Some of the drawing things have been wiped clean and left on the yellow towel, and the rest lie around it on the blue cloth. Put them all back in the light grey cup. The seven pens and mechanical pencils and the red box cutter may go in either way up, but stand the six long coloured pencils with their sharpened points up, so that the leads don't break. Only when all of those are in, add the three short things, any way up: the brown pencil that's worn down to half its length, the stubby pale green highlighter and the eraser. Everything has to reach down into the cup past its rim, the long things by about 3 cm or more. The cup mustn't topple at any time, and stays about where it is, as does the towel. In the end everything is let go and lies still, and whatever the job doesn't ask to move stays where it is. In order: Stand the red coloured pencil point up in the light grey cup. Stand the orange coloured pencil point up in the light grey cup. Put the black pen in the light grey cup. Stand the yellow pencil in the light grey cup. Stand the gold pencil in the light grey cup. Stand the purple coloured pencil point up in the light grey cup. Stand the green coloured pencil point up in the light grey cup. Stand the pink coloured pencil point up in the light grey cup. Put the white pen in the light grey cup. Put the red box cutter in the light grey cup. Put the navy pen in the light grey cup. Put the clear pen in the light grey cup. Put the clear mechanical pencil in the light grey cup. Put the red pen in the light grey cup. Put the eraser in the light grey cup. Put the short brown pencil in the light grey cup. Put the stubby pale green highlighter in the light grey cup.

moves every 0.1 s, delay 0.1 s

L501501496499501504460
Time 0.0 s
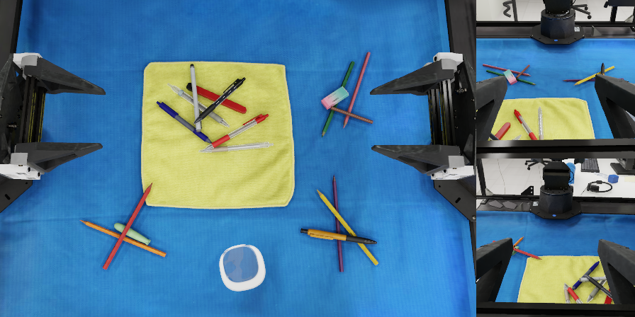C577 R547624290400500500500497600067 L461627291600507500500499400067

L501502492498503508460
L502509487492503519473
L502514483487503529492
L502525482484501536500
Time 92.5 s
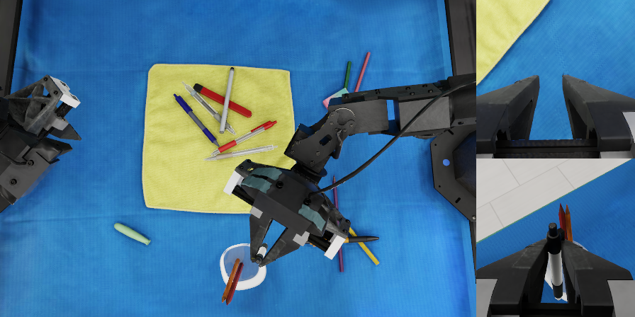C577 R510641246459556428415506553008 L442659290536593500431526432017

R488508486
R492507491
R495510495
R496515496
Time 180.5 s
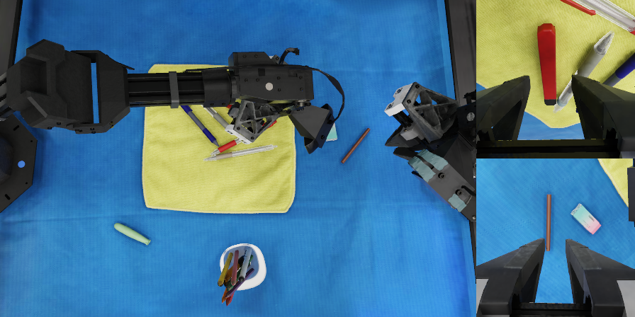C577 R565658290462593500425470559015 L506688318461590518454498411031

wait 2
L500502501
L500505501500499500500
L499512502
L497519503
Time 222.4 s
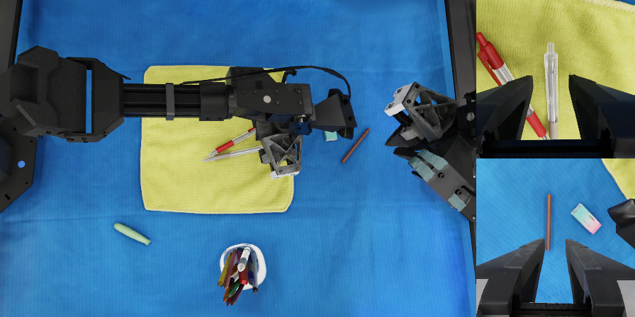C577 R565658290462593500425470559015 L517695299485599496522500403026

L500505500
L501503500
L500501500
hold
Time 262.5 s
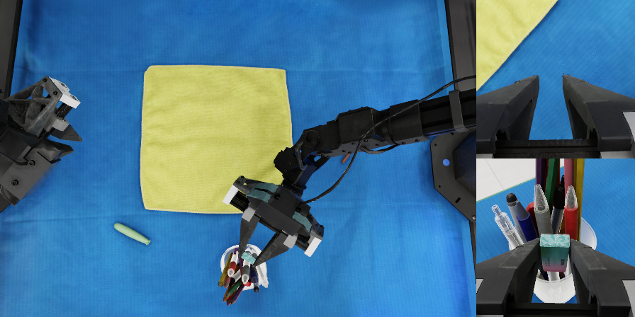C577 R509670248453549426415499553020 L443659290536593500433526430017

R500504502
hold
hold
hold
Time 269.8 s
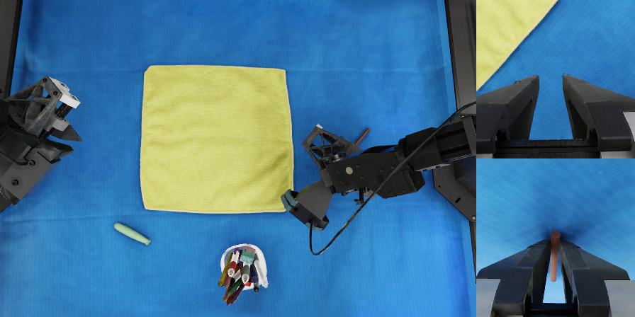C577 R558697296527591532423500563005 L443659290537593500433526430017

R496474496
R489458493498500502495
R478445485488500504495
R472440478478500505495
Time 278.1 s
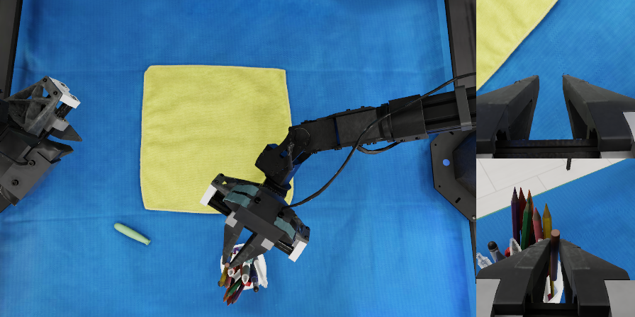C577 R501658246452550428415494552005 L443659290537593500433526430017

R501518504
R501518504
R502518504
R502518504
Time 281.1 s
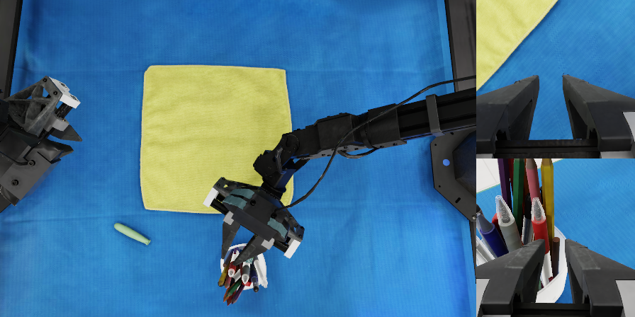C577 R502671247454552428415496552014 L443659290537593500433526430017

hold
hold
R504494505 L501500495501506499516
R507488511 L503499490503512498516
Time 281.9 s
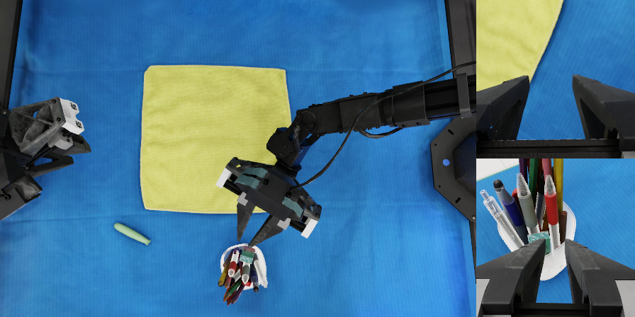C577 R512663259461561431413499548014 L445659283544590496413541474032

R564487542526500489500 L506520475524555492500
R566492541528504489500 L506524474524555493500
R565496540529510492500 L506528475525554495500
R565499540529513495500 L506530476525554495500
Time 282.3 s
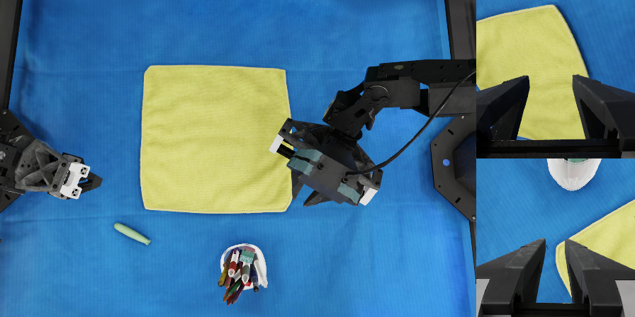C577 R534658273468584456415496553014 L448666274548587491426546549032

R564502537529516498500 L505532476526554496500
R562503535528517500500 L504533477525554496500
R554504530522513502500 L503533479525554495500
R545505526515508502500 L503533481524553495500
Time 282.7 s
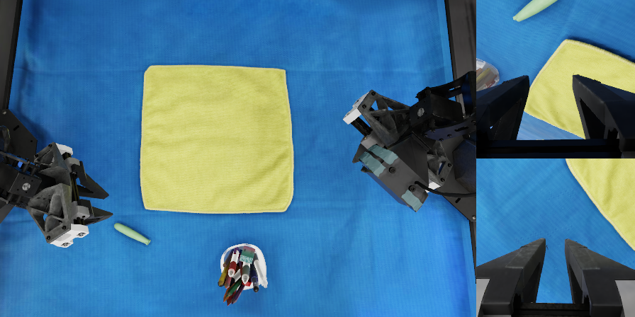C577 R556657285463593491428478566014 L451677266546588487481524595032

R531506519509504500500 L501530485521544496500
R521506512505502499500 L500527489517536497500
R510505507 L499522493511524500500
R504505504 L498518496507514502500
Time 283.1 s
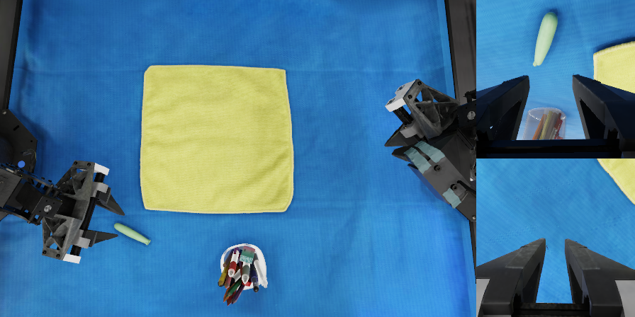C577 R565657290461592499431472566014 L452686261543589486528502596032

R500505502 L497510498503505502500
R500505502 L499503499
R500506502
R500506502
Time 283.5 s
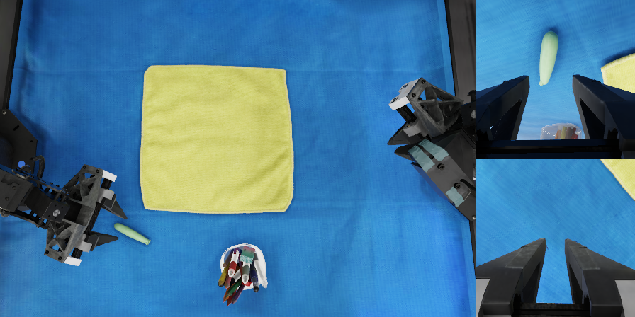C577 R565657290461592499431472566014 L452689261540591486532500595032

R499504501
R498502501
hold
hold
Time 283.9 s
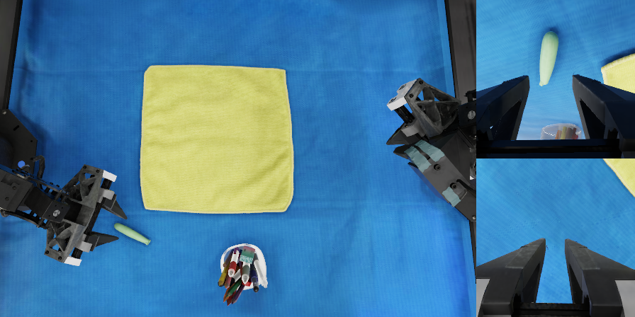C577 R565658290462593500431472566014 L452689261540591486532500595032

hold
hold
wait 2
L500505499500501500500
L500510499500502500500
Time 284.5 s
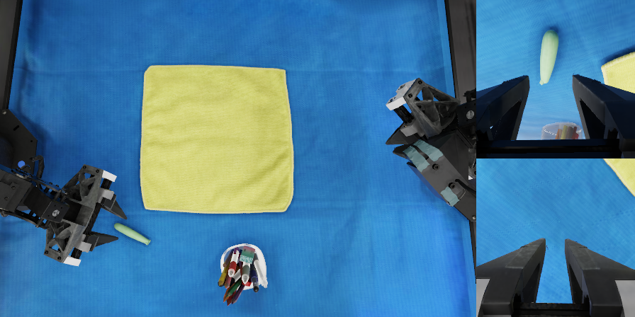C577 R565658290462593500431472566014 L452689261541590486533500594032

L500517499
L499522500
L499522501
L498520502
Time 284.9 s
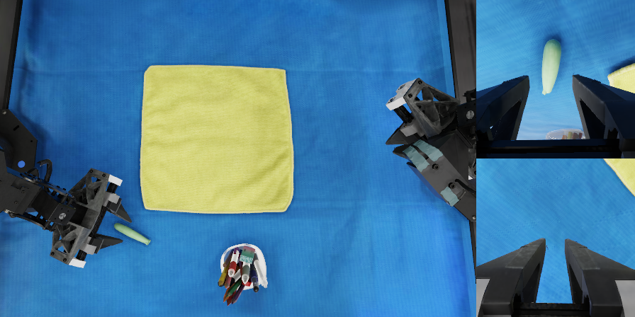C577 R565658290462593500431472566014 L453694260541590485535500594032

L497514502
L496510503
L496507503
L496505503
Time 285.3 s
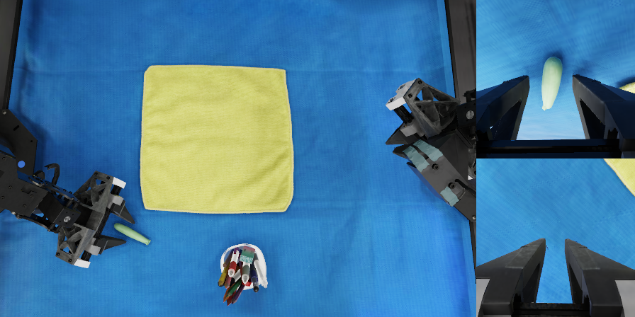C577 R565658290462593500431472566014 L453697260541590485535500594032

L496504503
L496504503
L496504503
L497503502
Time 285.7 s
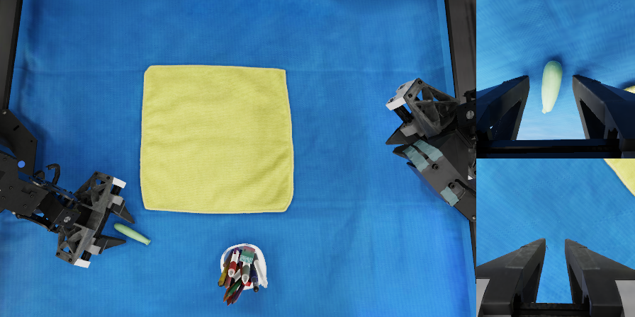C577 R565658290462593500431472566014 L453698260541590485535500594032

L498502501
hold
hold
L499501501501500500468
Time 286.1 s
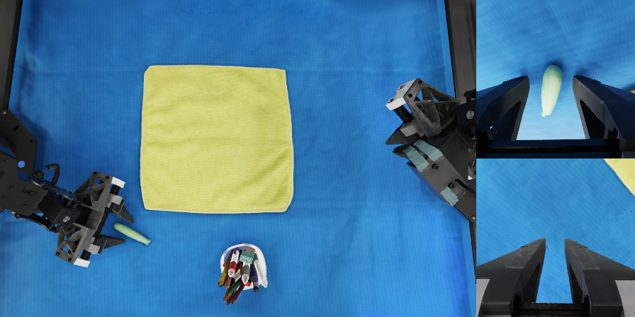C577 R565658290462593500431472566014 L453698260540590485535500594032

L499501501501500500468
L499501501501501501481
L499500500500501501490
L499501500500500501490
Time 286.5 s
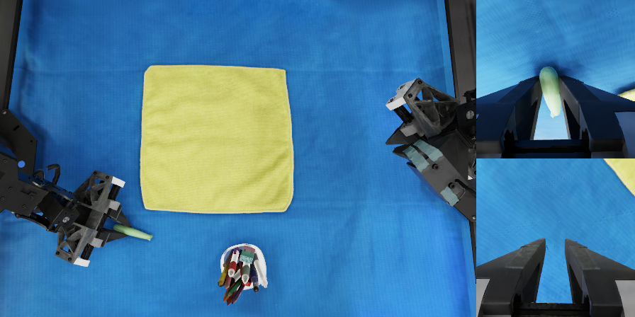C577 R565658290462593500431472566014 L452698260540590485536499593011

L500500501500499500490
hold
hold
hold
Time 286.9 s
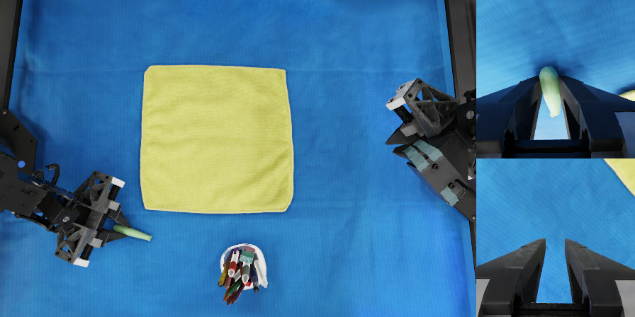C577 R565658290462593500431472566014 L452698260540590486535499594011

hold
L502494499499500498490
L504489498498499496490
L513475497496498492490
L520463496494498488490
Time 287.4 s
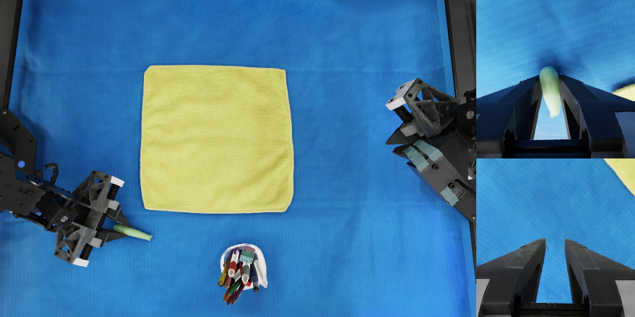C577 R565658290462593500431472566014 L453695260543589485534500594011

L534451498495491493490
L546444499496483500490
L551444499493473511490
L552447499489466517490
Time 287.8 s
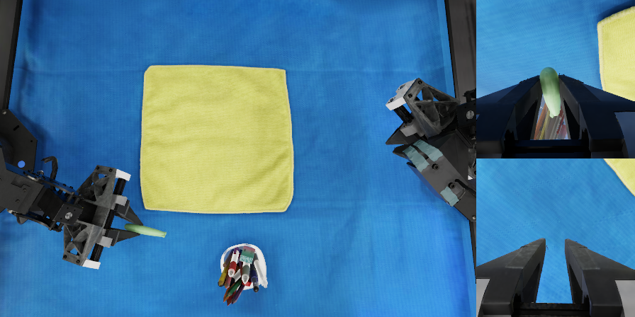C577 R565658290462593500431472566014 L465679260545589489518504598011

L551453498483462522490
L550456498479461524490
L548458496474462525490
L546460493471464525490
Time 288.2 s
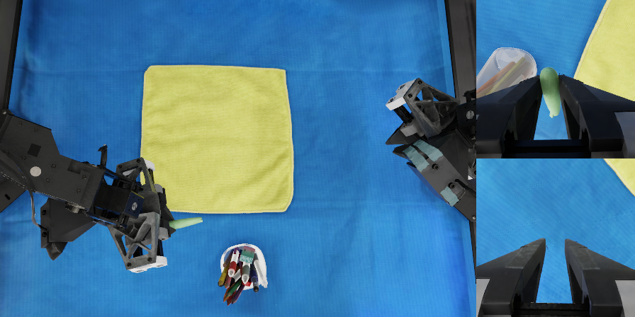C577 R565658290462593500431472566014 L481666259522596484467523592011

L542463490468466525490
L539465489466468525490
L534468487465471525490
L531469486464473525490
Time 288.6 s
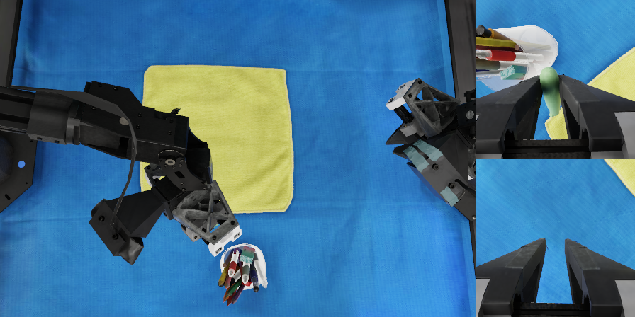C577 R565658290462593500431472566014 L493658256502588453426533558011

L525473485464475526490
L522475485464477526490
L517482484470482521490
L515487484476486517490
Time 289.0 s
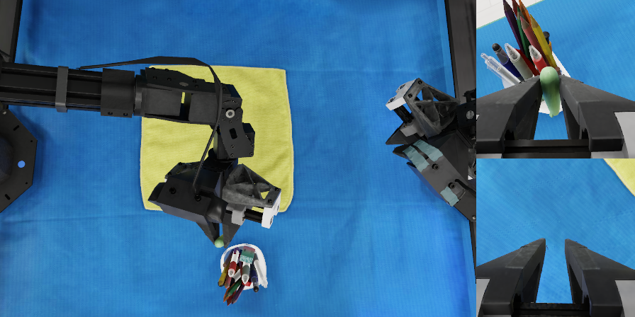C577 R565658290462593500431472566014 L499655251494562422404519522011

L509492486486492509490
L506496490493497504490
L504493494497499500490
L503490496
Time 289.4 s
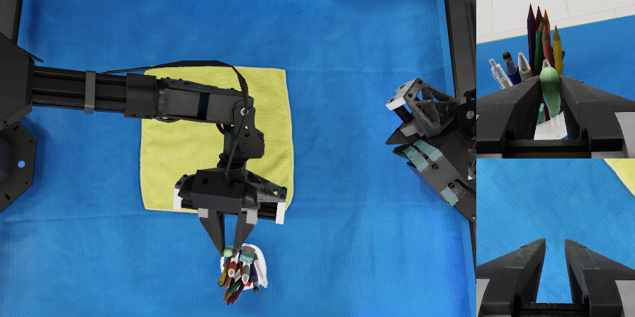C577 R565658290462593500431472566014 L501658248493553415402510515011

L503487496498499497490
L503486496498499497490
L503486497498500497490
L503486497498500497490
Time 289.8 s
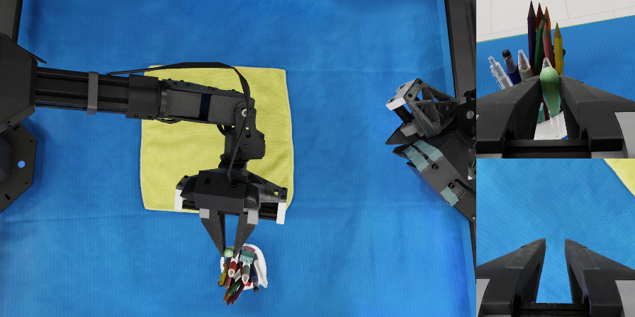C577 R565658290462593500431472566014 L501657248493552415401510514011

L503487497498500497490
L502490498
L501492498
L500494499
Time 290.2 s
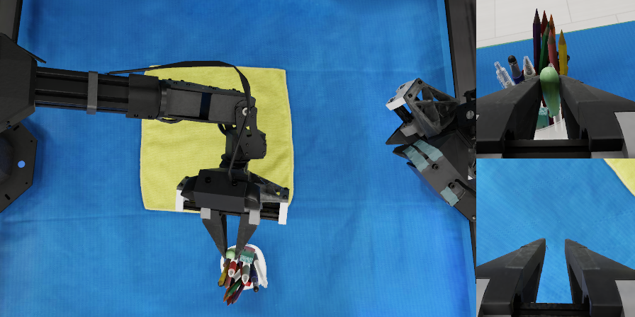C577 R565658290462593500431472566014 L502655248494551414402511514011

L500496500
L500497500
hold
hold
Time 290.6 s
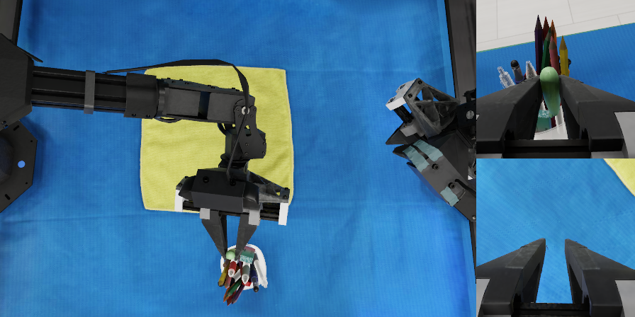C577 R565658290462593500431472566014 L502654247494551414402512514010

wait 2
L499503498
L498506496
L498506496
L497509497
L497511498
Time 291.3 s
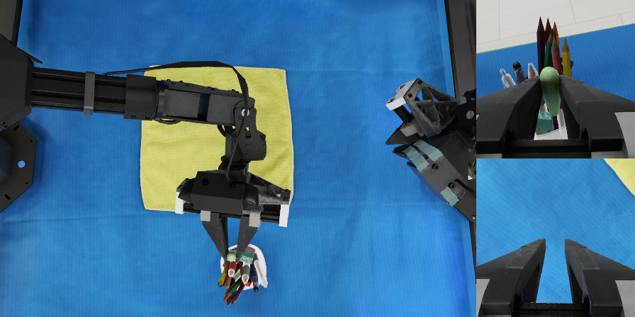C577 R565658290462593500431472566014 L502655247495551414402514514010

L497511500
L498512500
L498514501
L499515501
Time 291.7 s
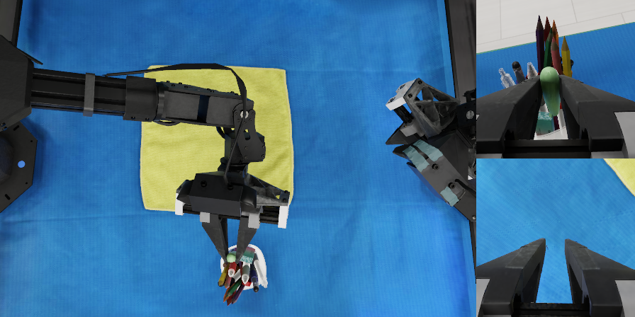C577 R565658290462593500431472566014 L502655247496551414402515514010

L499518502501500503490
L500519502500499503490
L501518503500499503490
L500520503500500504490
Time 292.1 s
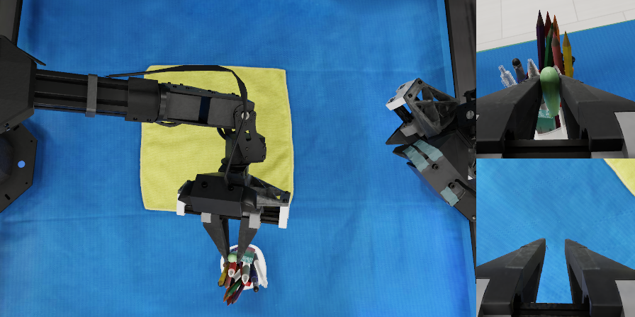C577 R565658290462593500431472566014 L503657247496551414402515514010

L499520502500500503490
L498518502
L499518502
L498519502501500503490
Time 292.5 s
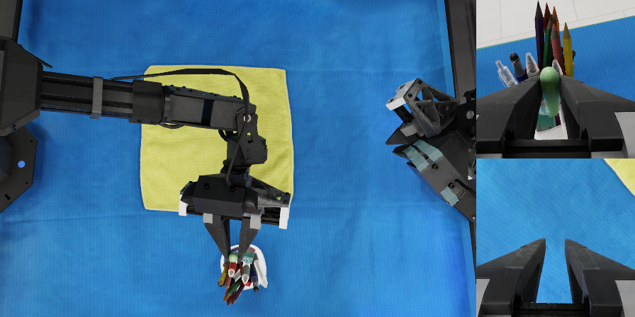C577 R565658290462593500431472566014 L503660247495551414402515514010

L498519502500499504490
L497519501500500504490
L497520501500500503490
L497519502
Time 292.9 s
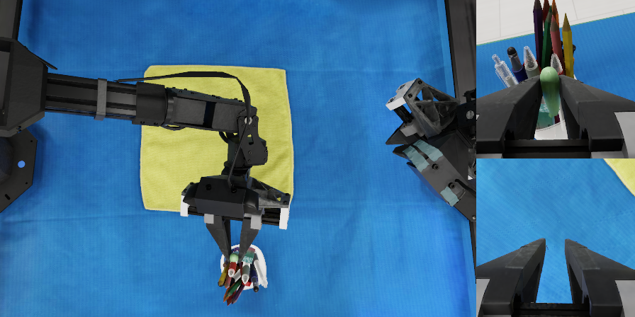C577 R565658290462593500431472566014 L503662247495551414402515514010

L497520502500499503490
L497521501500499504490
L497519501500500504490
L497519502501500503490
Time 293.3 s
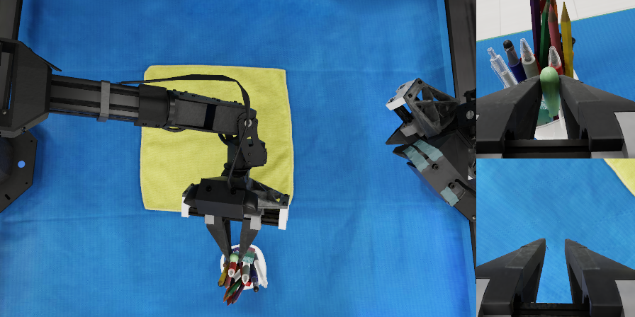C577 R565658290462593500431472566014 L503665247495551414402515514010

L496520502
L497519502
L496517502500500503490
L496515502500500504490
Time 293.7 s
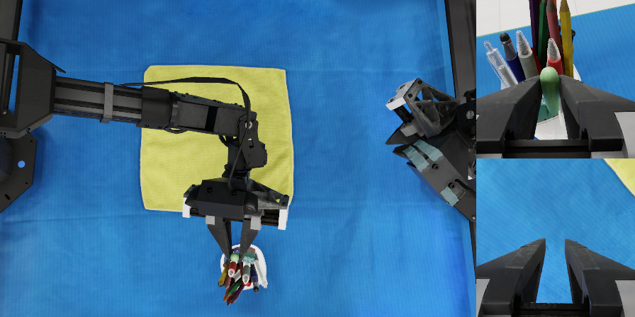C577 R565658290462593500431472566014 L504667247496551414402515514010

L496513502500500504490
L496512501500500503490
L496512501500500503490
L497509501
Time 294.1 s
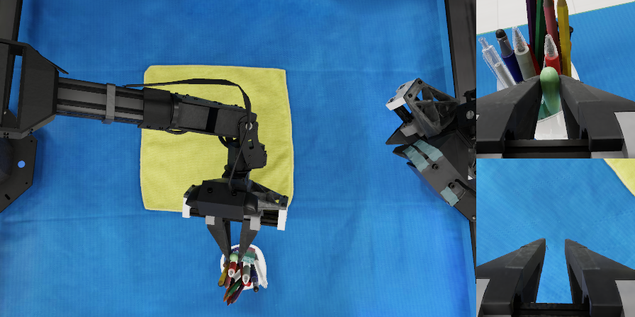C577 R565658290462593500431472566014 L503668247495551414402514514010

L498506501
L499503501
L500502501
hold
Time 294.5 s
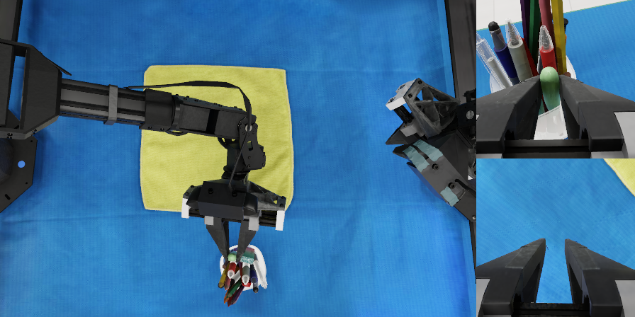C577 R565658290462593500431472566014 L503670247494551414402512514010

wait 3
L500500501500500500514
L500500501500500500511
L500500501500500500508
hold
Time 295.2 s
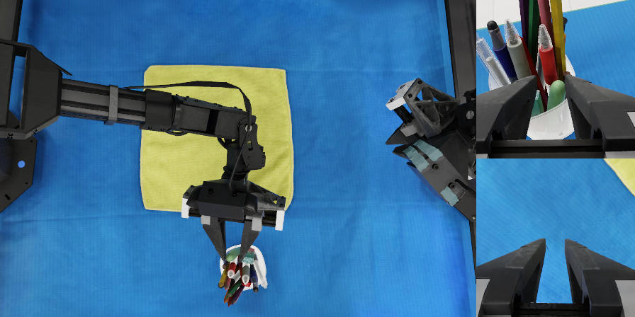C577 R565658290462593500431472566014 L502670247494551414402512514020

hold
hold
L502496505
L505491510
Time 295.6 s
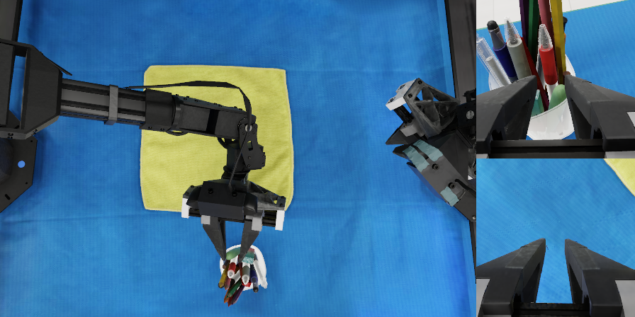C577 R565658290462593500431472566014 L502670247494551414402512514020

L509480525
L513469538
L511465549
L508464553499499498500
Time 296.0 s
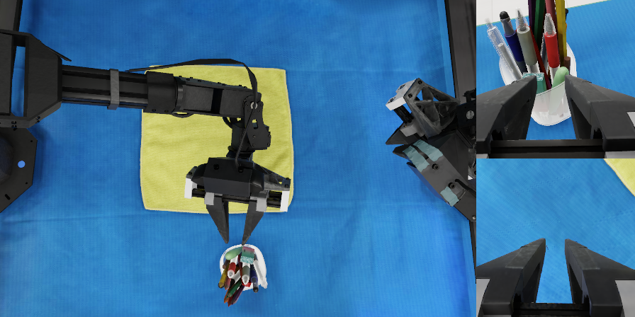C577 R565658290462593500431472566014 L504663258493550414402511515020

L505468546
L503471538501500498500
L502478524
L501483514
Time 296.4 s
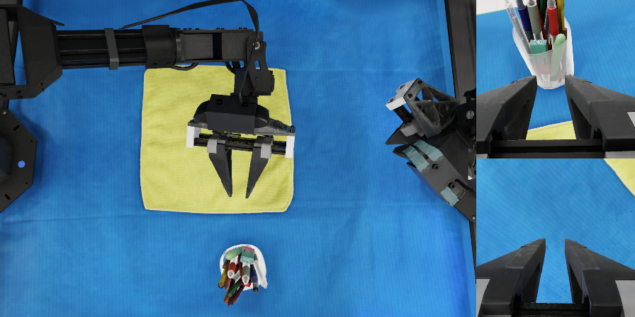C577 R565658290462593500431472566014 L505655272493550414402511514020

L502488506
L502491502
L503492501
L503493500
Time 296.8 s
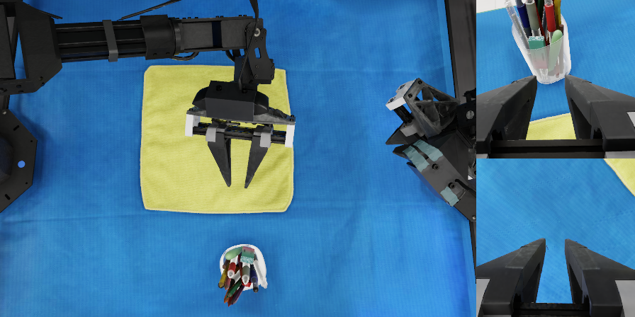C577 R565658290462593500431472566014 L504654274493550414402511515020

L503493500
L503493500
L502494500
L501495499
L501496500
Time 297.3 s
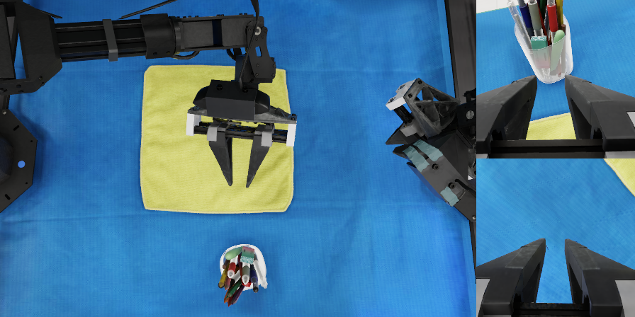C577 R565658290462593500431472566014 L505654274493550414402512514020

L501496500
L500497500
hold
hold
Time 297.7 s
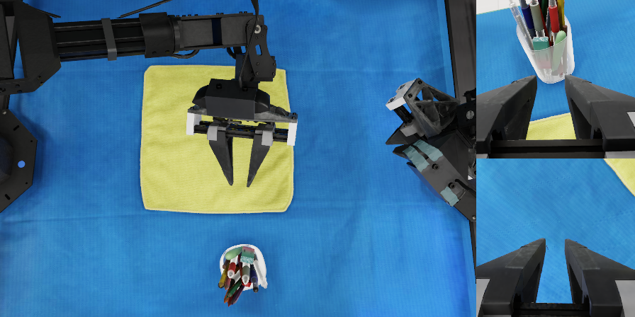C577 R565658290462593500431472566014 L505653274494551414402513514020

hold
hold
hold
hold
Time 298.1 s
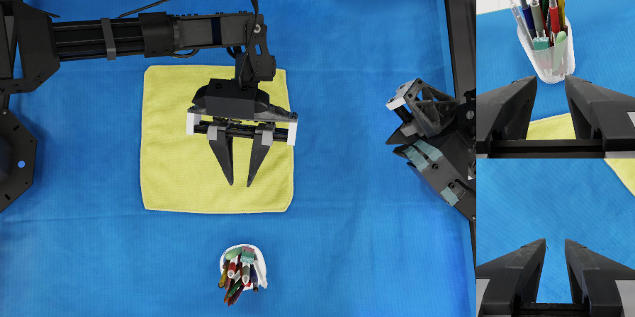C577 R565658290462593500431472566014 L505653274494551414402513514020

hold
hold
hold
hold
